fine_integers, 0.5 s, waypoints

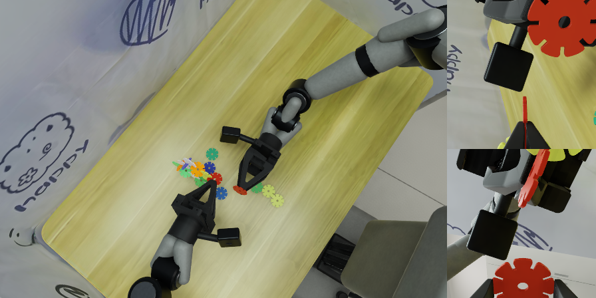R 322 16 155, 2 96 29, 1 29 -96, 32. L 381 49 162, 5 -94 -32, -36 29 -89, 1. Camera 330 91 875, 10 -17 -98, -86 -52 0
32190,1584,15480,-12772,141,-227,3170,38107,4896,16179,4880,-23730,17117,76

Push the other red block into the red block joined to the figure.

32818,1615,15970,-12595,231,-216,2813,38118,4905,16179,4884,-23732,17115,0
